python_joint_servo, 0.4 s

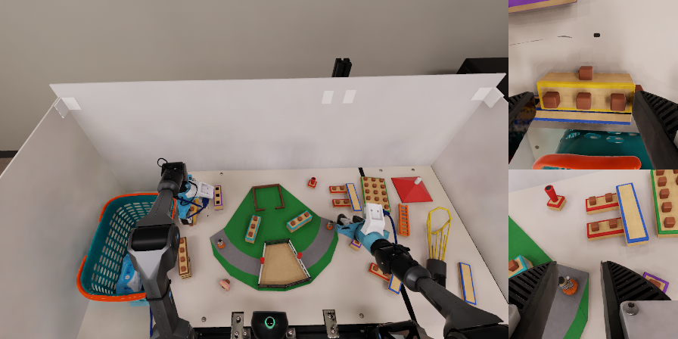R joints 5 71 -25 -4 -4 18, 340 -246 105, 78 9 -62, -4 -98 -20, 37. L joints 3 118 -95 0 67 94, 429 309 51, 7 1 -100, -100 1 -7, 87. Camera -80 70 905, 63 0 -78, -2 -100 -1
right.servo_j([0.084, 1.247, -0.439, -0.062, -0.067, 0.322])
right.gripper.move(0.037)
left.servo_j([0.044, 2.066, -1.660, 0.007, 1.170, 1.639])
left.gripper.move(0.087)

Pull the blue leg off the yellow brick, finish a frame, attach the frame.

right.gripper.move(0.036)
left.servo_j([0.040, 2.087, -1.658, 0.014, 1.158, 1.641])
left.gripper.move(0.086)
